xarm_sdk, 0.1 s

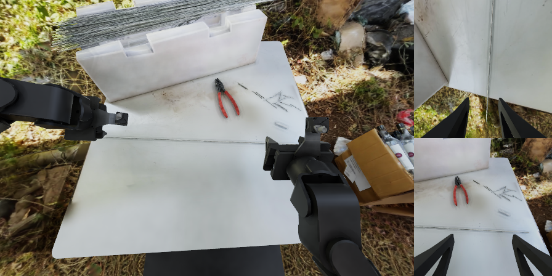R 421 -152 175, 88 0 -47, 0 -100 0, 74. L 498 308 128, 37 1 -93, -93 4 -37, 37. Base. Camera 219 25 546, 50 0 -87, 0 -100 0
right.set_servo_cartesian([420.5, -152.5, 175.5, -179.8, -61.9, -0.1])
right.set_gripper_position(626)
left.set_servo_cartesian([497.8, 308.2, 127.7, -158.4, 1.4, -91.7])
left.set_gripper_position(314)
base.move(0.0, 0.0, 0.0)

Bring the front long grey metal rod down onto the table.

finish()
